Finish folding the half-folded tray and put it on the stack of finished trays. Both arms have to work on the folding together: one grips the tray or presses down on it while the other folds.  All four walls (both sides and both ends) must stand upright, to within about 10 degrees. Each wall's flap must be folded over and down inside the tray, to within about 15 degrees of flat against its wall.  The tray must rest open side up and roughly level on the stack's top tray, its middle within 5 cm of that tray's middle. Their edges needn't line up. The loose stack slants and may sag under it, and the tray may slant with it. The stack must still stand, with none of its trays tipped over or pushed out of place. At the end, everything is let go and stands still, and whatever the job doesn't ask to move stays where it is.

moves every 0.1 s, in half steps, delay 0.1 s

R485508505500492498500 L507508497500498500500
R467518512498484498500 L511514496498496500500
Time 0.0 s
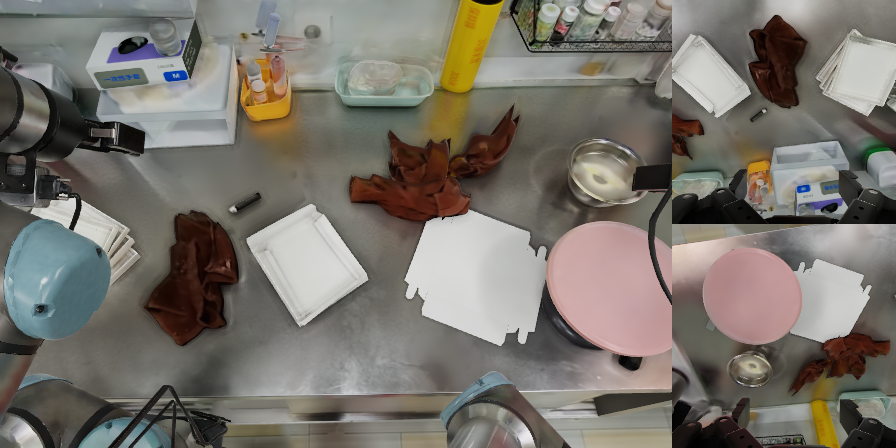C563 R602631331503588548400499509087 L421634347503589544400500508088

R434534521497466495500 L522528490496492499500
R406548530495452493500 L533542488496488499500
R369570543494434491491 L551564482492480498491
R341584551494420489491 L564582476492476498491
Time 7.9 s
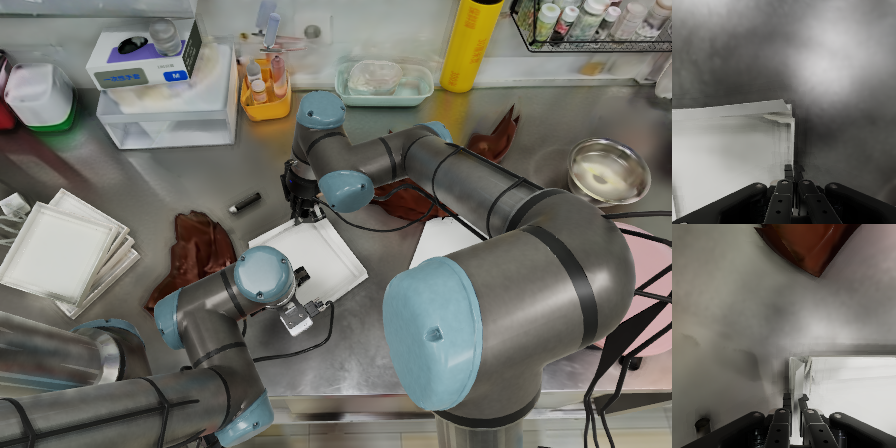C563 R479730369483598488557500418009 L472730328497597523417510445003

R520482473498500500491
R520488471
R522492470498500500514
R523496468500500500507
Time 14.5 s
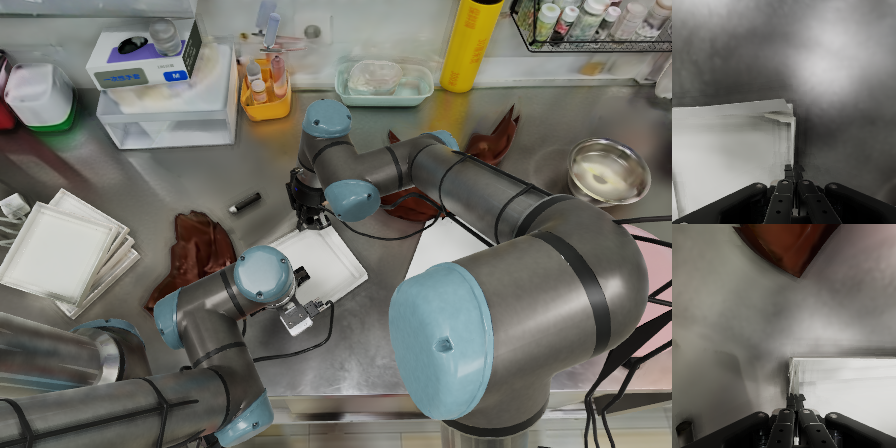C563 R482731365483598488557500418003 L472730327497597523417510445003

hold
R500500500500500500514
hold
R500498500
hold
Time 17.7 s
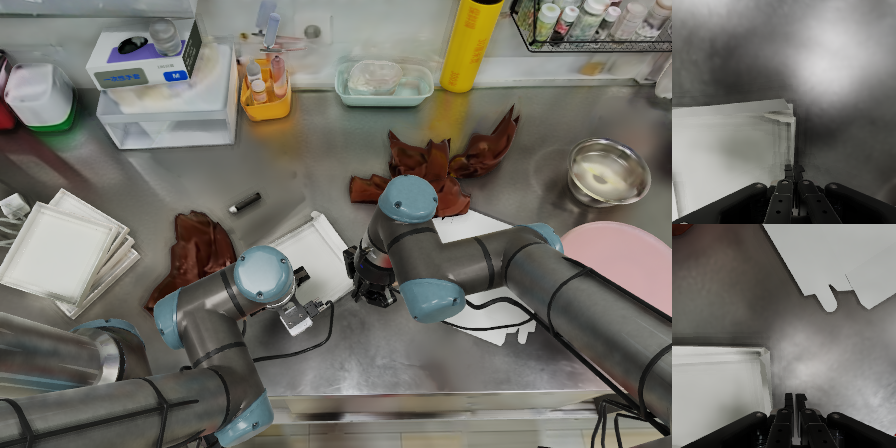C563 R510722324483598489557500418006 L472730328497597523417510445003

R486532520
R480522527498500500514
R475514534
R475508534498500500518
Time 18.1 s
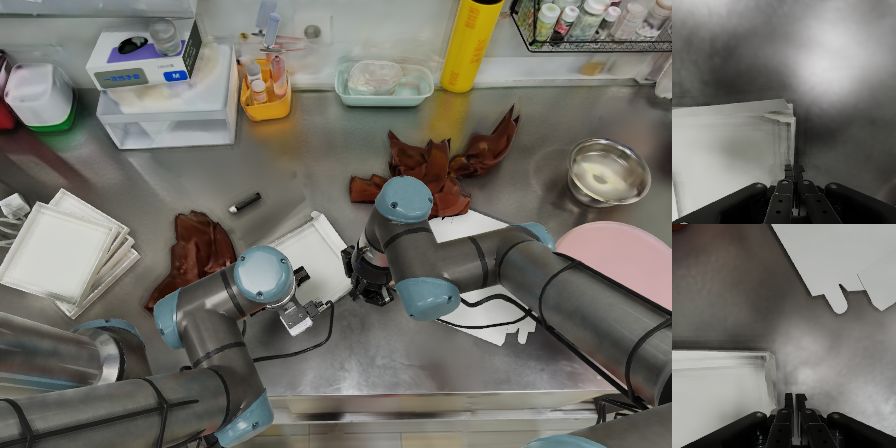C563 R509725326483598489557500418006 L472730328497597523417510445003

R475504532500500500518
R481510523500500500519
R484516517500500500514
R487522514
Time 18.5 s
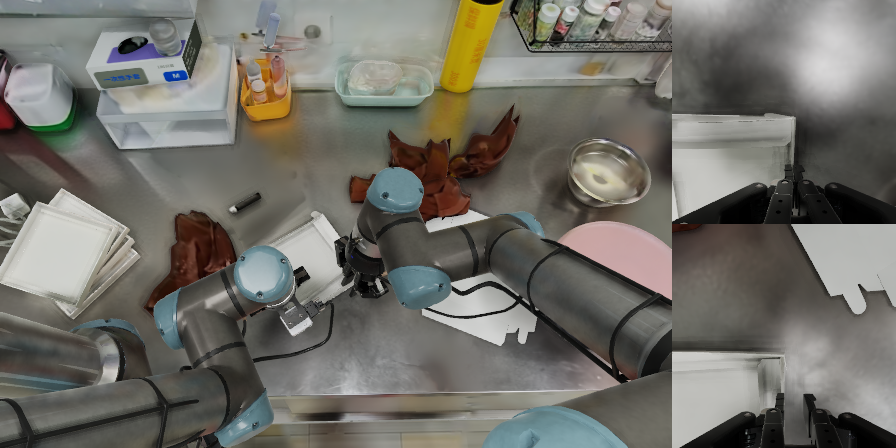C563 R506726330483598488557500418022 L472730328497597523417510445003

R489524512
R490524510500500500483
R492524509500500500480
R493518505500500500475
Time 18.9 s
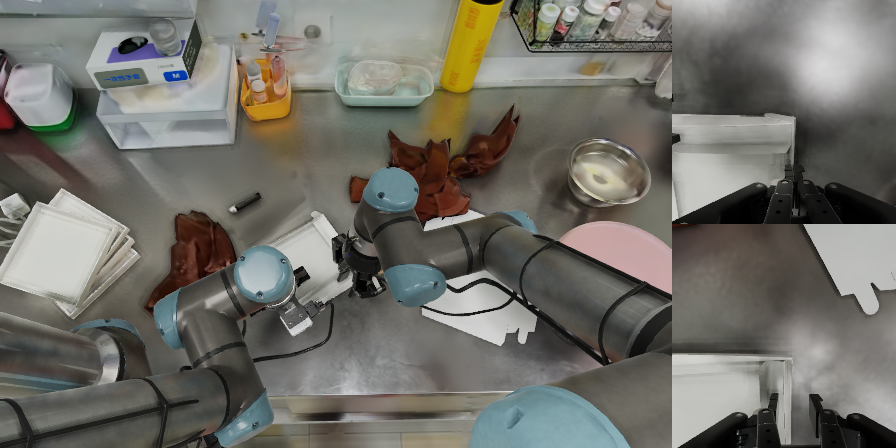C563 R505729332483598489557500418034 L472730328497597523417510445003

R495512503500500500475
R496508499498500500477
R496504499498500500486
R498502500498500500489
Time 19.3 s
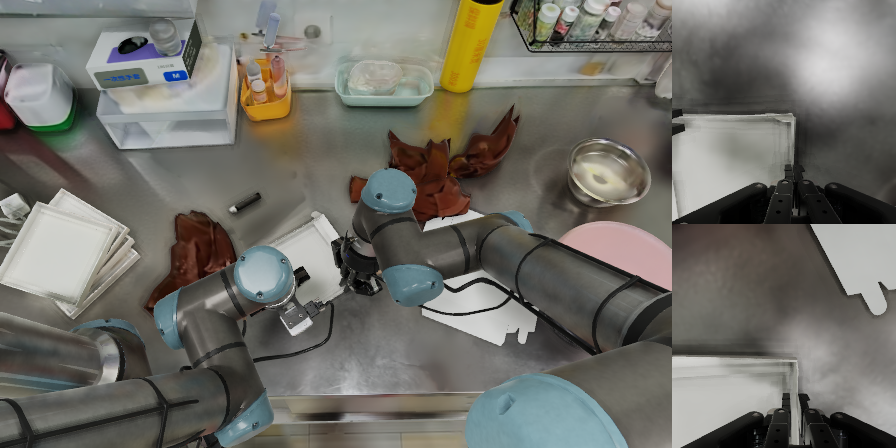C563 R504730332483598489557500418010 L472730327497597523417510445003

R498500500500500500491
hold
R498498500
hold
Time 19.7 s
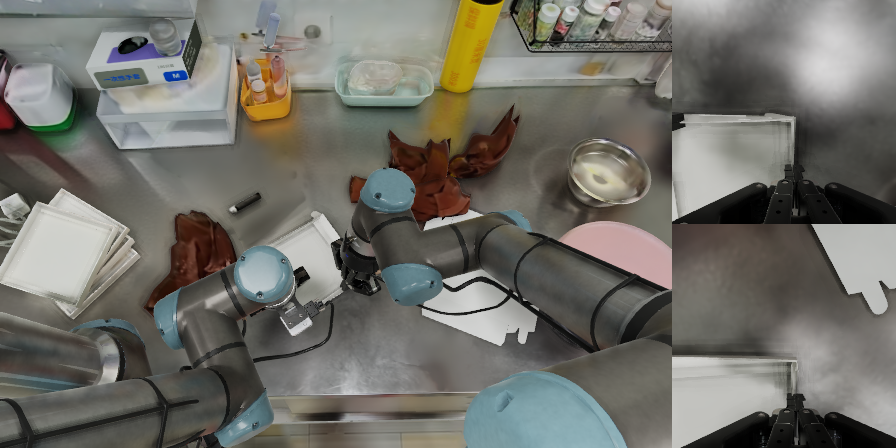C563 R504730332483598488557500418002 L472730327497597523417510445003

R500496500500500500514
hold
R500496500
R500490500500500500512
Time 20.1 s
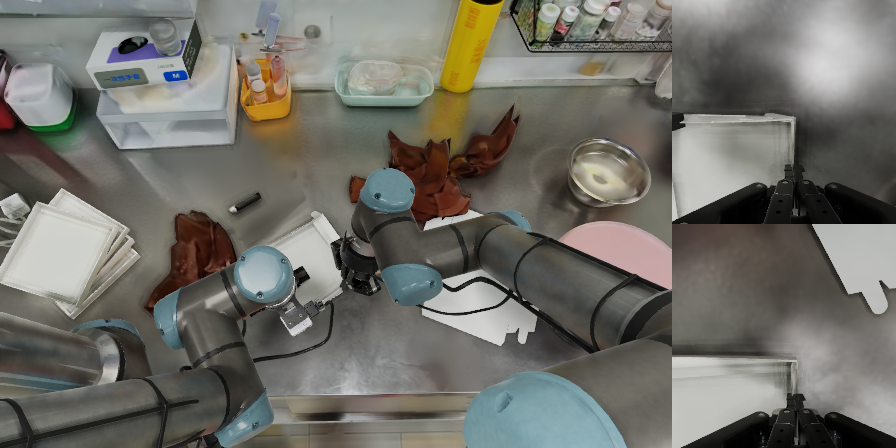C563 R504730332484598488557500418002 L472730327497597523417510445003

R500486500
R504466503500508500500
R505446505500514498500
R517448518499546494500
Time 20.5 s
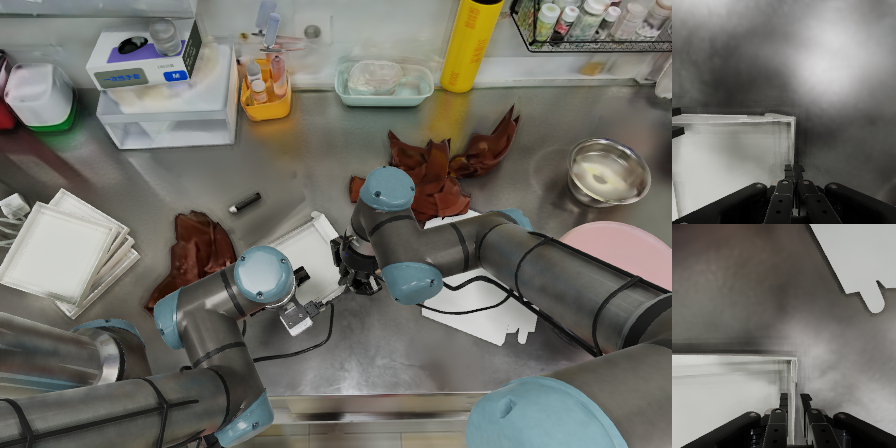C563 R504729332484598488556499417014 L472730327497597523417510445003

R531454531498576489500
R538468542499604485506
R541480549497624483506
R532488553498634481508
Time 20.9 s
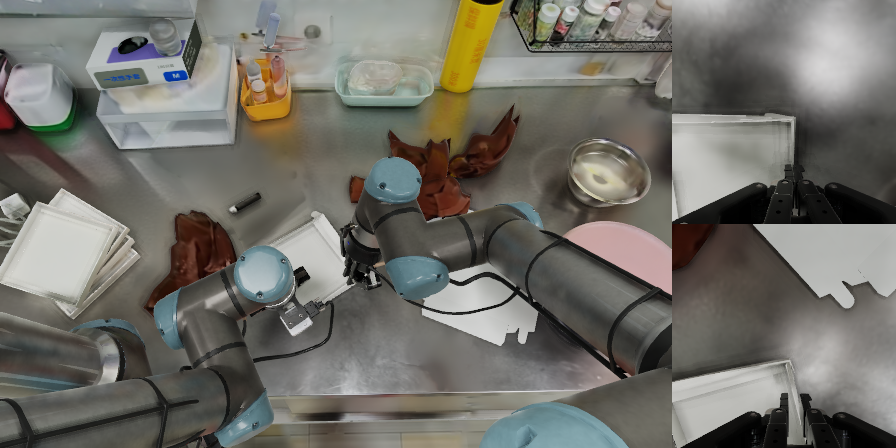C563 R507723335485598491532497405014 L472730327497597523417510445003

R524492554498640479508
R510496553498642479507
R498500551496642479505
R490504547498636479506
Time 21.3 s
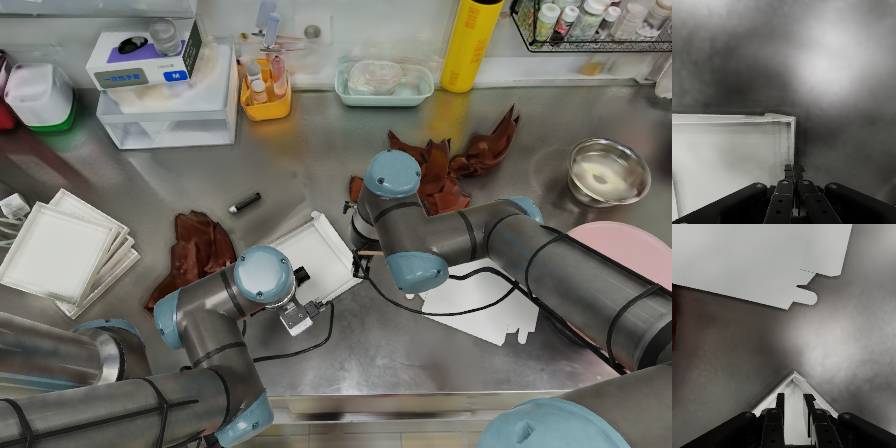C563 R510722341490599498475495403022 L472730327497597523417510445003

R485508546498632481505
R487526534497604485500
R489540526498580487500
R493548517500550492493
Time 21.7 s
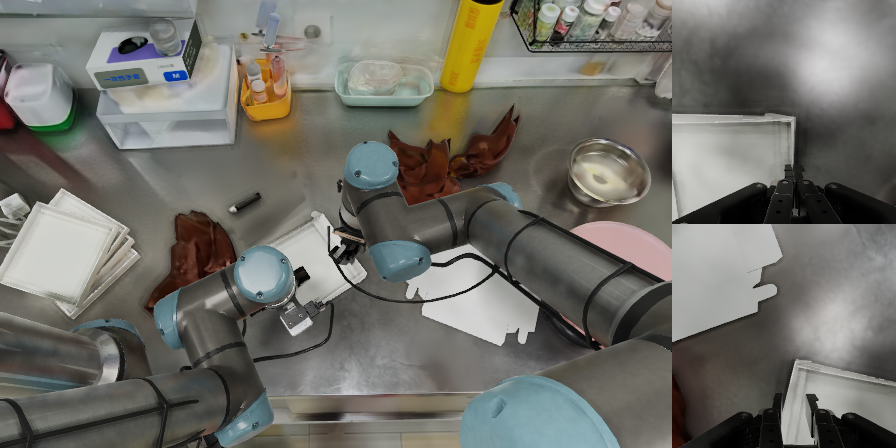C563 R508723346498600500429498430027 L472730327497597523417510445003

R496548509499530496493
R499542506500514498485
R500536502500508498485
R500526500500504500486
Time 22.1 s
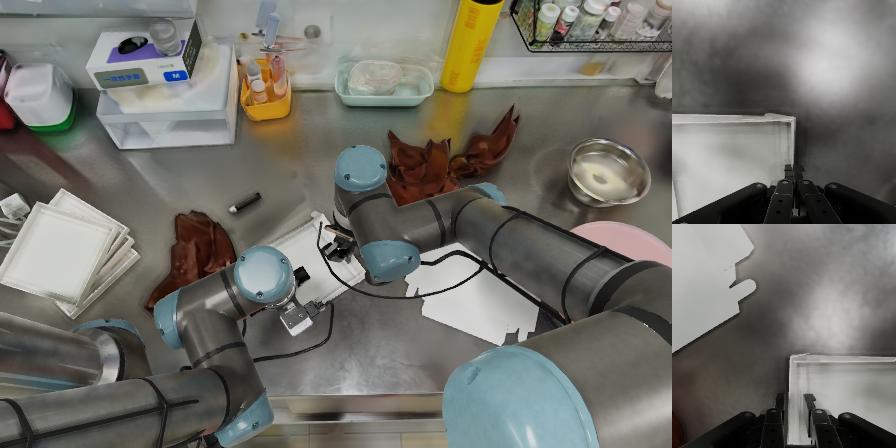C563 R507729348500600500418500443021 L472730327497597523417510445003

R502518498500502500488
R502510498500500500485
R502504498500500500488
R502500498500500500491
